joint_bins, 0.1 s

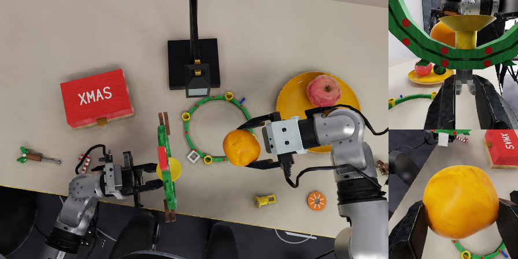R joints -79 -62 63 25 56 -10 88, 278 -81 180, -26 83 -50, 92 37 15, 58. L joints 4 28 -4 -16 -37 -8 -62, 209 47 137, 32 -91 26, -95 -33 1, 16. Camera 136 -17 828, 23 5 -97, 19 -98 0

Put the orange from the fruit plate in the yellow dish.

133 126 126 117 139 133 121 158 128 128 128 128 128 128 128 0
